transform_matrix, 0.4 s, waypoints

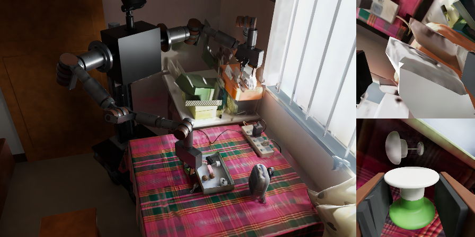R 607 -158 42, 2 4 -100, 100 0 2, 35. L 478 427 344, 0 2 -100, -100 -3 0, 72. Camera 1400 -949 1117, -61 55 -56, 67 74 0
right matrix: 0.001 1.000 0.016 0.607 0.999 -0.002 0.038 -0.158 0.038 0.016 -0.999 0.042; gripper: 0.035
left matrix: 0.028 -1.000 0.001 0.478 -0.999 -0.028 0.022 0.427 -0.022 -0.001 -1.000 0.344; gripper: 0.072

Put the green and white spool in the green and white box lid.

right matrix: 0.004 1.000 0.021 0.608 0.999 -0.005 0.037 -0.157 0.037 0.021 -0.999 0.072; gripper: 0.031
